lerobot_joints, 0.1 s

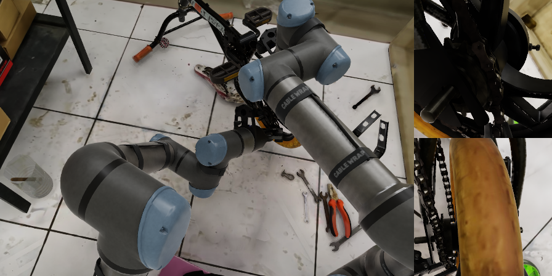R joints -64 -97 -93 -83 80 -6, 553 -269 259, 4 -18 -98, 51 -84 18, 45. L joints -123 -125 -111 22 69 -30, 483 -261 144, 45 -73 -51, -44 -68 59, 11. Camera -20 0 1056, 47 -4 -88, -2 -100 3
{"right_j1.pos": -64.4, "right_j2.pos": -96.7, "right_j3.pos": -92.9, "right_j4.pos": -82.6, "right_j5.pos": 79.6, "right_j6.pos": -5.9, "right_grip.pos": 51, "left_j1.pos": -123.3, "left_j2.pos": -124.7, "left_j3.pos": -110.7, "left_j4.pos": 22.1, "left_j5.pos": 68.7, "left_j6.pos": -30.3, "left_grip.pos": 13}

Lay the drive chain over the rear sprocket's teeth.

{"right_j1.pos": -64.4, "right_j2.pos": -96.7, "right_j3.pos": -92.9, "right_j4.pos": -82.6, "right_j5.pos": 79.6, "right_j6.pos": -5.9, "right_grip.pos": 6, "left_j1.pos": -123.3, "left_j2.pos": -125.1, "left_j3.pos": -111.0, "left_j4.pos": 23.2, "left_j5.pos": 69.1, "left_j6.pos": -29.6, "left_grip.pos": 0}
